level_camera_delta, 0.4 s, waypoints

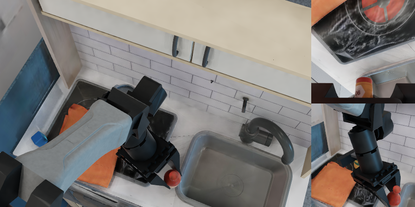R 34 787 208, 33 93 -16, 67 -11 73, 30. Camera 845, 0 90 44, 100 0 0

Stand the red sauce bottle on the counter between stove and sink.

R493499506485474499490
